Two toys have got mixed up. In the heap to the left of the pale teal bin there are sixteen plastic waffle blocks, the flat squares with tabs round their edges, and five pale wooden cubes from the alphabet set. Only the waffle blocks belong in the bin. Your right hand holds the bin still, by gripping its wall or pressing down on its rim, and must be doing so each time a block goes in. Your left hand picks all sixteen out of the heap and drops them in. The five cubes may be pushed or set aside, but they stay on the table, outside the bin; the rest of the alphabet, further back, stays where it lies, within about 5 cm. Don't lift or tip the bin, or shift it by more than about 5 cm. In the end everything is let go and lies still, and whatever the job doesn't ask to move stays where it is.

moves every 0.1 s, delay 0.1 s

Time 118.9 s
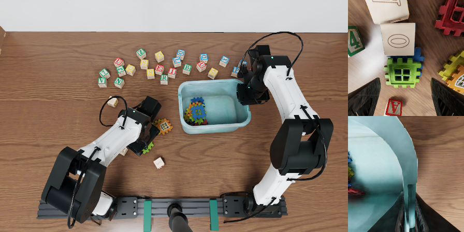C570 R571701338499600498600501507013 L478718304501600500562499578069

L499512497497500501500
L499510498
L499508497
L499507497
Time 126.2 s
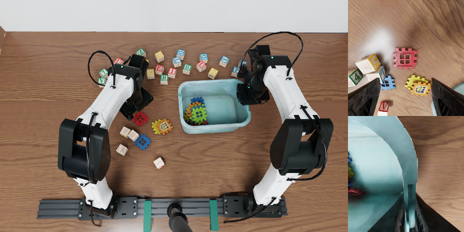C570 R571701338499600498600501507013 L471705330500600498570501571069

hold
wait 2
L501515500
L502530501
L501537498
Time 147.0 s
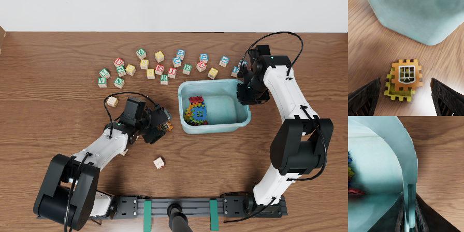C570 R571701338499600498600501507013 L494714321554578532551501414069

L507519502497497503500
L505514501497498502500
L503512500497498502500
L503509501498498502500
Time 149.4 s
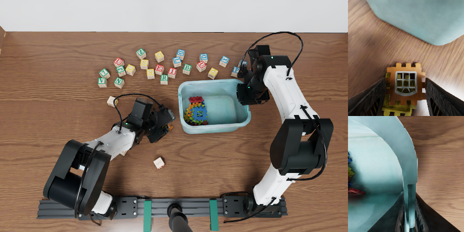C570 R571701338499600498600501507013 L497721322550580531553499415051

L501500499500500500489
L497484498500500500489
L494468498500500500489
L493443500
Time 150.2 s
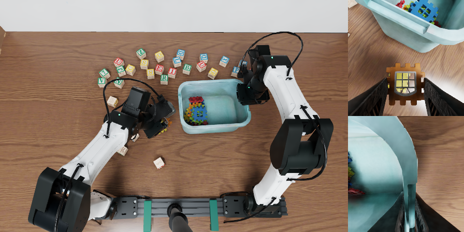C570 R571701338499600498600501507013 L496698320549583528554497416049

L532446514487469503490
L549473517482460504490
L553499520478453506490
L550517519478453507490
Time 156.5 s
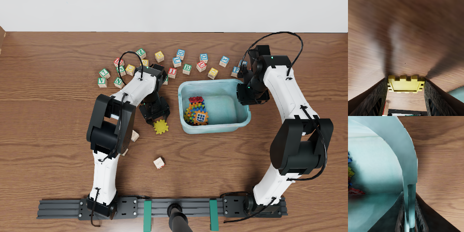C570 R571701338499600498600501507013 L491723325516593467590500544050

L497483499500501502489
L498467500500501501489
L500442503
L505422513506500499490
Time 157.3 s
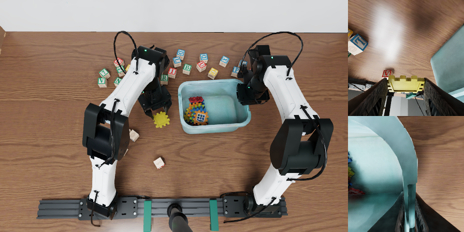C570 R571701338499600498600501507013 L493695325515594470591499542050

L556457511537524495490
L565476513540525494490
L559494510535522496490
L549506505529519500490
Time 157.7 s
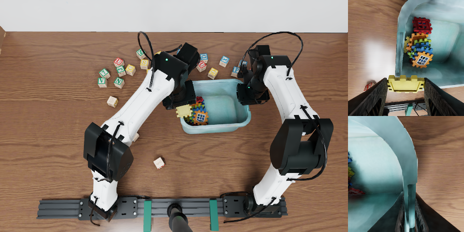C570 R571701338499600498600501507013 L516684329522597505597477513050

L535509506519511503490
L525506506511505504490
L512500510507501503490
L505500512505499502490
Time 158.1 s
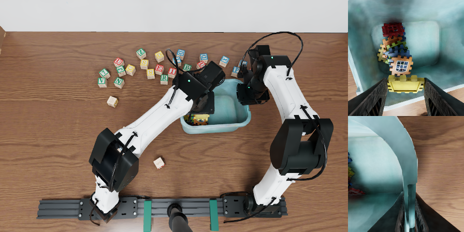C570 R571701338499600498600501507013 L529689328524595519597477495050

L501494512504499500490
L501491511504499499490
L502491511504499499490
L502491511504499499490
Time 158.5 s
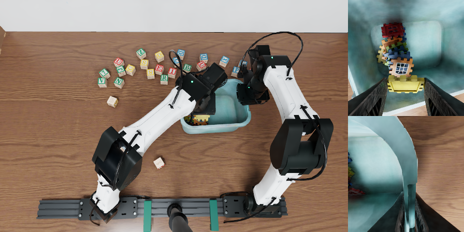C570 R571701338499600498600501507013 L530690328522596519598479495050

L501493509503500499490
L500497506
L499499503
L500500502
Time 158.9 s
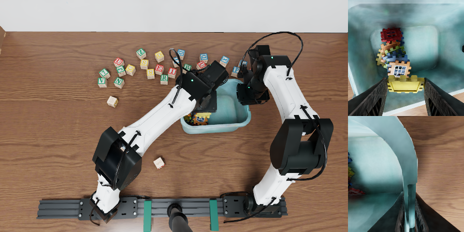C570 R571701338499600498600501507013 L530688330523595522597478495050

hold
hold
L489496500500500501520
L479492499500500500520
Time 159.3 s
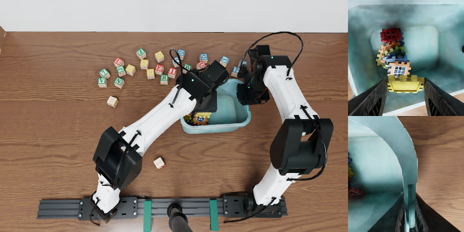C570 R571701338499600498600501507013 L531688330523595522597478494052

L457486497498502503513
L438480491495505506500
L424479487493509508500
L421483487492512508500
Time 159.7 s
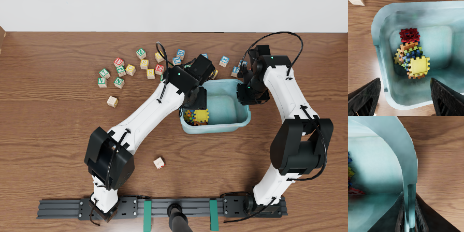C570 R571701338499600498600501507013 L516686331516597519599484495068

L419493485490514509500
L419499484489515510500
L423501483490516509500
L427500484491516508500
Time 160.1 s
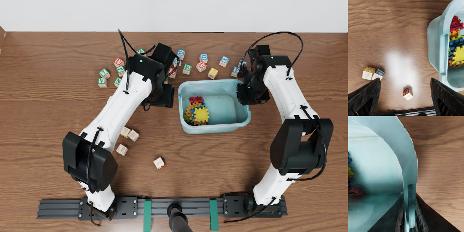C570 R571701338499600498600501507013 L488684330506600506599495489068

L441498485494514506500
L452498486496511504500
L473497487497509502500
L487497487498506501500
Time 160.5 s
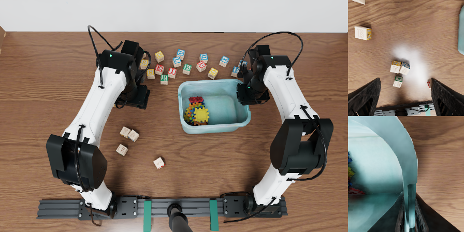C570 R571701338499600498600501507013 L469685329501600500598499480068

L496497487499504500500
L498497487
L498496488
L498496488
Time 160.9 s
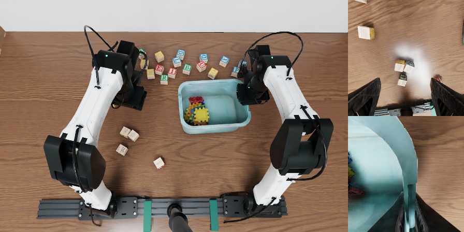C570 R571701338499600498600501507013 L468685328500600499597500476068

L498497491
L499499494
L500500497
hold
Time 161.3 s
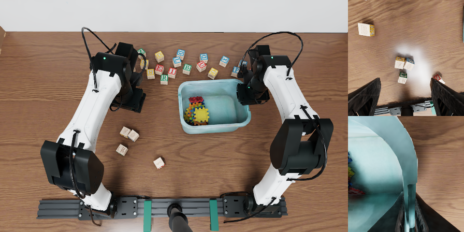C570 R571701338499600498600501507013 L467684326500600499597500475068

hold
hold
hold
R500499500500500500540
R500498500500500500540
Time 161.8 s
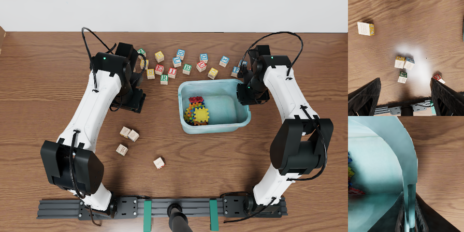C570 R572701338500600498600500507022 L467684325500600499597500475068

R496489499500500502525
R493481498500500504505
R492464499501500505500
R491450501503500506500
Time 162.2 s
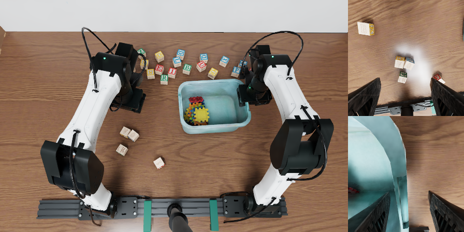C570 R574698336505600495600496507055 L467684325500600499597500475068

R491449502505500506500
R490454503506500506500
R490468502505500506500
R490478503505500506500
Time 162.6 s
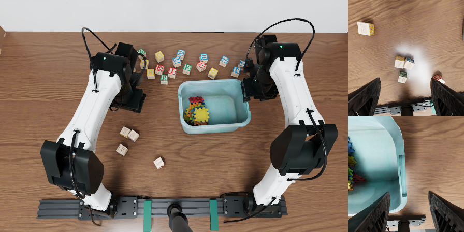C570 R574686335505600495600495507055 L467684325500600499597500475068

R490486501504500506500
R490487501504500506500
R491487501504500507500
R491487501504500507500
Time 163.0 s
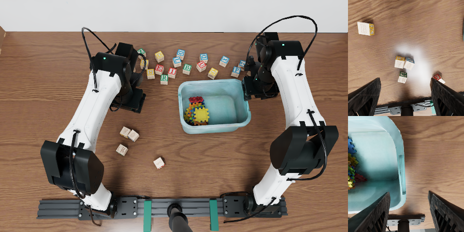C570 R574685336505600496600495507055 L467684325500600499597500475068

R490488501504500506500
R491491500503500505500
R494495500502500504500
R497499500
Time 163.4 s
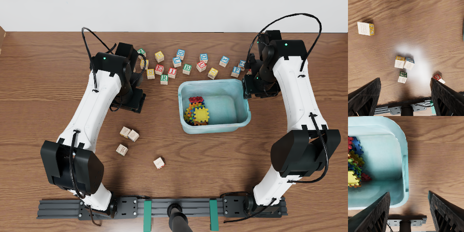C570 R572682336501600499600499507055 L467684325500600499597500475068

hold
hold
hold
hold
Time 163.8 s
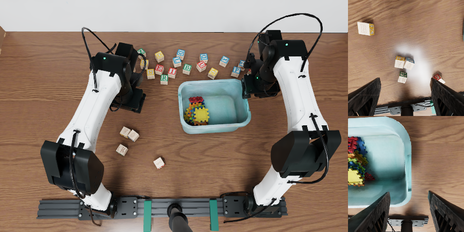C570 R571682336499600499600501507055 L467684325500600499597500475068

hold
hold
hold
hold
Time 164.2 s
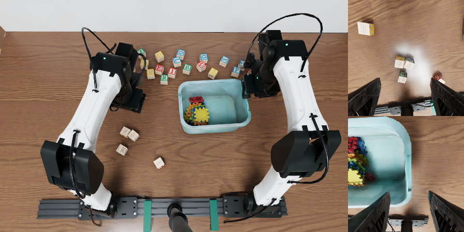C570 R571682336499600499600501507055 L467684325500600499597500475068

hold
hold
hold
hold
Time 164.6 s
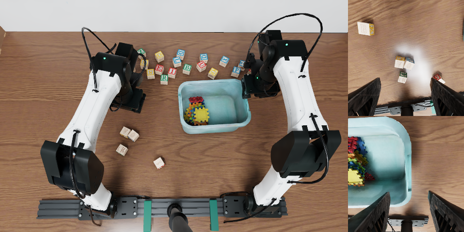C570 R571682336499600499600501507055 L467684325500600499597500475068

hold
hold
hold
hold
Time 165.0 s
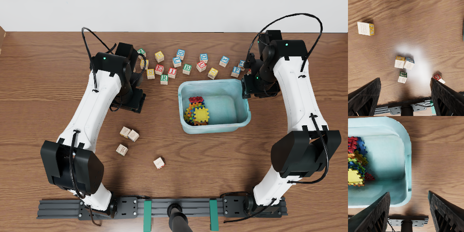C570 R571682336499600499600501507055 L467684325500600499597500475068

done
